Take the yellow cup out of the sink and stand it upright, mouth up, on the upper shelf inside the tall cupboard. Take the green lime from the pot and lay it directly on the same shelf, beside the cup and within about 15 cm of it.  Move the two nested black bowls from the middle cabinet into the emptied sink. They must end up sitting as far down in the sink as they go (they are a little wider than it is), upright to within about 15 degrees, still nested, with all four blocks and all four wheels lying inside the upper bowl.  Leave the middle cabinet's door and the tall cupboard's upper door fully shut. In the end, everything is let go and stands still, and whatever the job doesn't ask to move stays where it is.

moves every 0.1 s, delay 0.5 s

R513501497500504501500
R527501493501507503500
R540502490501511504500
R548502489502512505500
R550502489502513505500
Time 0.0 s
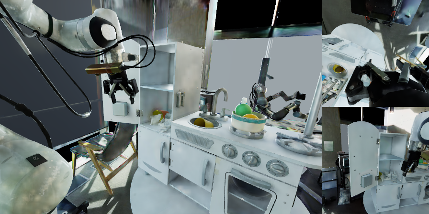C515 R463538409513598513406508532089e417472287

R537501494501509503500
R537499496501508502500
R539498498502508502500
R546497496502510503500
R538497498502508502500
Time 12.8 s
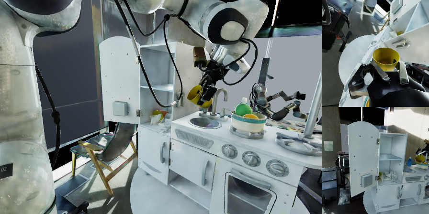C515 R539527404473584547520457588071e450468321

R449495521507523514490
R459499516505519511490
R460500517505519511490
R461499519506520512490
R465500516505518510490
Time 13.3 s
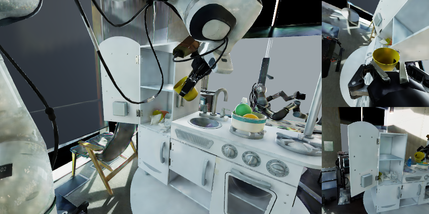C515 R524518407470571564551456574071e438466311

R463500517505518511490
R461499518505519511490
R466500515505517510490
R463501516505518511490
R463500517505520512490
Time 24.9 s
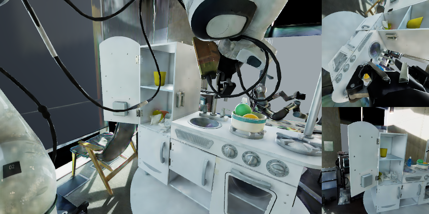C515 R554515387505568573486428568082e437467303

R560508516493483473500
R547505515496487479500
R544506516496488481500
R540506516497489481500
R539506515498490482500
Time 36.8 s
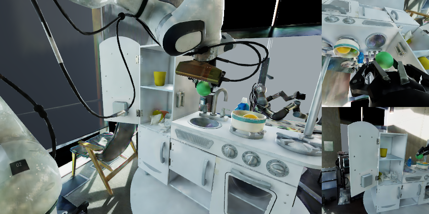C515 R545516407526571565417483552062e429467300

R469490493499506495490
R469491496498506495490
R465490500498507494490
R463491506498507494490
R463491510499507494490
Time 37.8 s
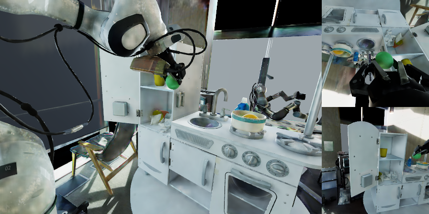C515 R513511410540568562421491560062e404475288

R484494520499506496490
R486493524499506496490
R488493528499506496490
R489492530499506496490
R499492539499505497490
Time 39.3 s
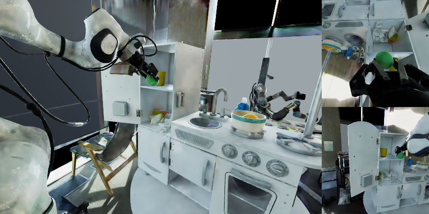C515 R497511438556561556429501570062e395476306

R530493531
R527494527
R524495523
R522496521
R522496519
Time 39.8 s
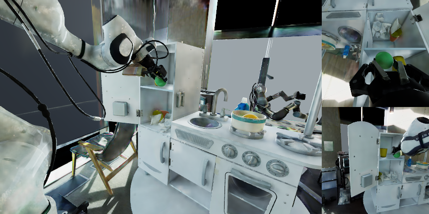C515 R506513449555562555428501570062e405471317

R521496517
R520494514
R518496511
R515499509
R514502508
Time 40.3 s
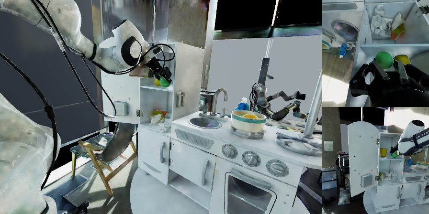C515 R511515455555562556428501570062e412469323

R513502506
R513503506
R513503505499501502490
R513503505499501502490
R512502504499501503490
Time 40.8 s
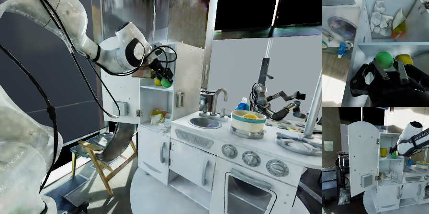C515 R513515457555562556428501569062e414468325

R512502504499501503490
R512503504499501503490
R510503503498501502490
R508503502
R505503501
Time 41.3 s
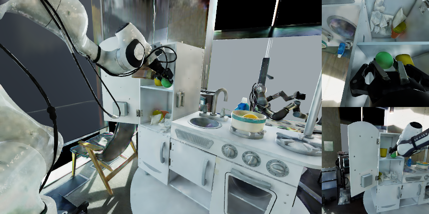C515 R513515457555561557428501570062e415468326

R502502499
R499502498
R498502498
R498502498
R498502498
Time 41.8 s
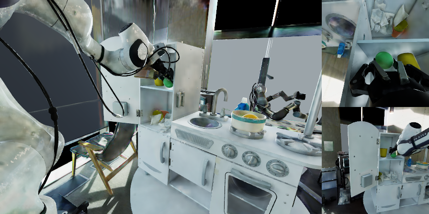C515 R516515459555562556428500570062e417468327

R498502498
R498502498
R498502498
R498502498500501500514
R498502498500501500510
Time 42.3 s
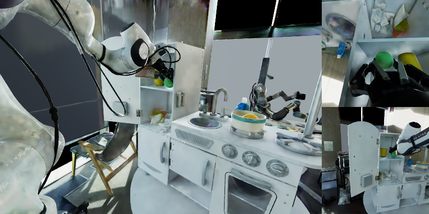C515 R517515459554563556429500570062e418468327

R498502498500500500510
hold
R501494499
R501492500
R501492500
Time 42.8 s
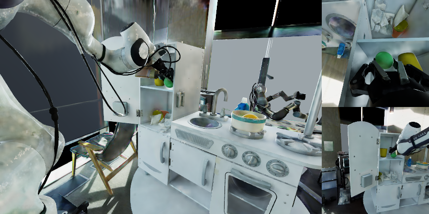C515 R516516459554563555429500570067e418468327

R501492500
R501492500
R500494499
R500497499
R491490492
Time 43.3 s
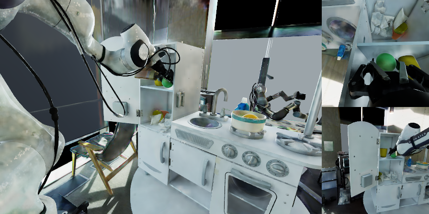C515 R516517458554564554429500570072e418468327

R482483484
R468472473500500501500
R456466463499501502500
R449471466500502504500
R446479471501503505500
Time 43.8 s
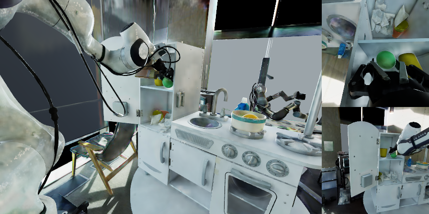C515 R516515458555562556429500570072e416468325

R447489478501504506500
R464501484500504506500
R466504488501505507500
R464505492503505509500
R457504495504506511500
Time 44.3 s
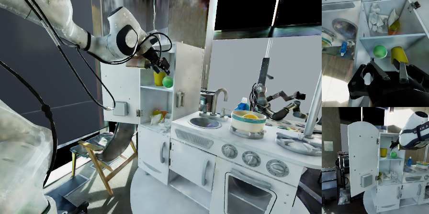C515 R503501451554561558429495571072e406470317

R462505496503505509500
R459504497503505509500
R457505498503506510500
R452504499504507511500
R461505499503506509500
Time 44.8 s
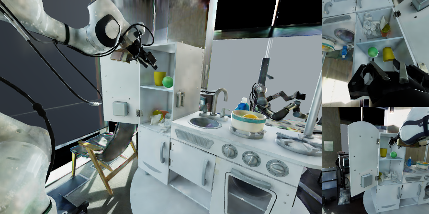C515 R488497449552561560433486573072e396474310

R460504501503506509500
R459504503503507510500
R454503506504508511500
R463503506503507509500
R461502509503507510500
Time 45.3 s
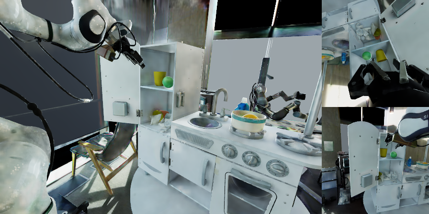C515 R473494449550561562439474575072e390478306

R460502511503508511500
R456501514504510512500
R466502512503508510500
R467501514503510510500
R467502516503511510500
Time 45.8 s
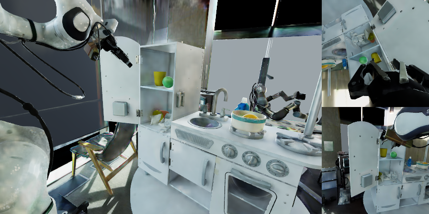C515 R459493450548561563448463576072e384482303

R462501520504512512500
R470502517502510509500
R469502518503511510500
R467502519503512511500
R462501522504513512500
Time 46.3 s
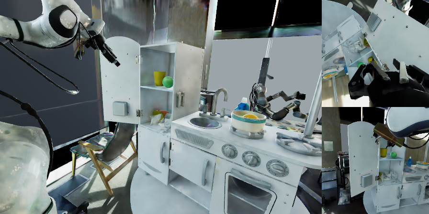C515 R444491454547561564459450577072e380486304

R469502518503510510500
R468502519503511510500
R467502520503512511500
R462501522504513512500
R470502520503510509500
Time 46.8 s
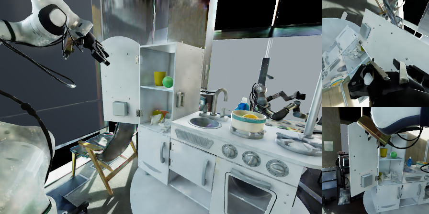C515 R430490460547561564475440576072e376489308

R468502520503511510500
R467502521503512511500
R462501523504513512500
R470502520503510510500
R474502527503511509500
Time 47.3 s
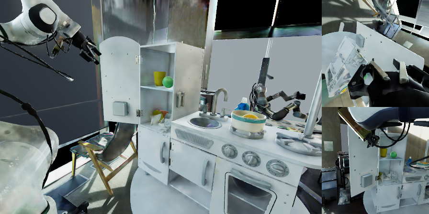C515 R416488466547562564490432573072e373492314

R477502534503512510500
R481502535502512509500
R493503542501510507500
R503503547500509505500
R510503551499509504500
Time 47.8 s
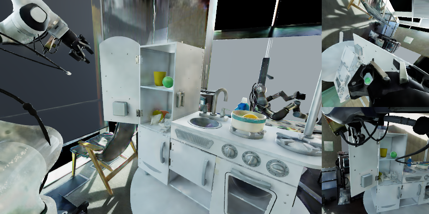C515 R403487472547562563505427568072e370495322

R510502540498507504500
R515501539498507504500
R518500537498507504500
R518500535498506504500
R526500518499506504500
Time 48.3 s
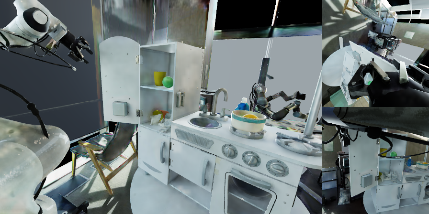C515 R400487485551561561516424563072e372498336

R533499500499506504500
R532500488499505505500
R521501472499503505500
R515503459498502504500
R516503449498502503500
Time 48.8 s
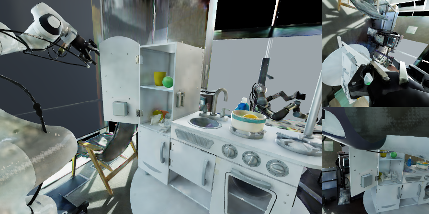C515 R407487498555561556520424562072e377499350

R518503458
R523504458
R526506458
R525508454
R520508463
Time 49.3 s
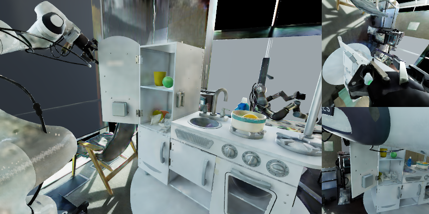C515 R411486490555563555525425561072e376498346

R520509461
R523509460
R527509456
R523509465
R527509465498499498500
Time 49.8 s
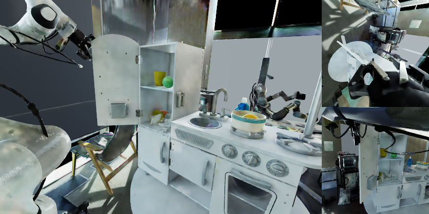C515 R415485474554564554527426561072e371497331

R530509465498499497500
R534509461497499497500
R530509470497499497500
R533510471495496494500
R536511472493492491500
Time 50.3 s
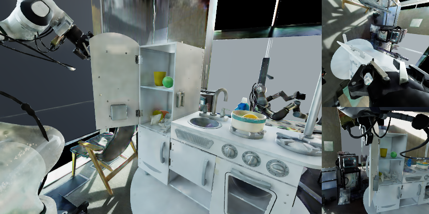C515 R420485460554564554527426561072e368498318

R537511473492491491500
R543512473491489489500
R547512474489487487500
R543512481490489488500
R548513484489488487500
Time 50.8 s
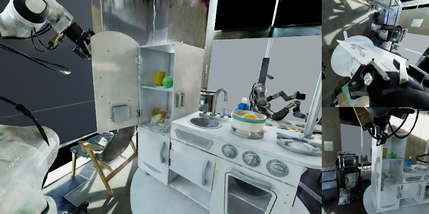C515 R427485448554564555522427564072e367499308

R551513487488486486500
R547513492490488488500
R546515493488487488500
R543515494487484488500
R533514497488486490500
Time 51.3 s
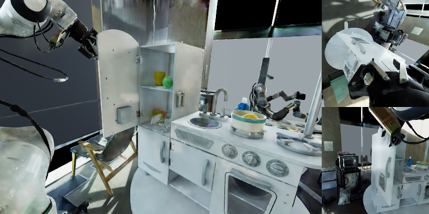C515 R438486436554563556504432573072e369498298

R536514498487485490500
R539514500486484489500
R533513503488486491500
R537514505488485491500
R540514506487483489500
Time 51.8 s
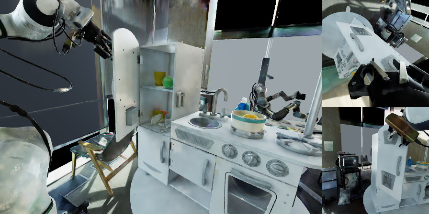C515 R455487431556560557482442579072e373496295

R533513507489486491500
R536514509488485490500
R538514513487483489500
R531512513488486491500
R535513517489486491500
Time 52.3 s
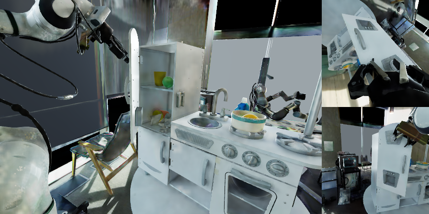C515 R468488429556560558463456582072e379490293

R537512522488485490500
R532510522490487491500
R532509527491488493500
R529506529492490494500
R527504530493491495500
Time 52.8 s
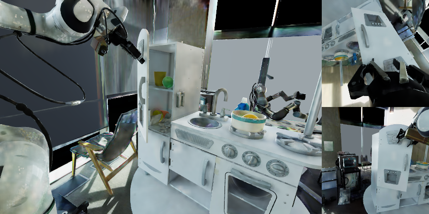C515 R482490429554560559446472579072e387483294

R524503528494492496500
R519502524495493497500
R517502521495494497500
R515501518496495497500
R514501517496496497500
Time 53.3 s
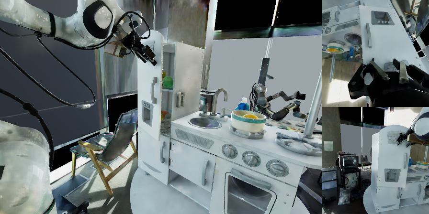C515 R493492434553560559435484574072e396476298

R514501516496496498500
R514502515496497498500
R515502515497497498500
R515502514497497497500
R513502512497497497500
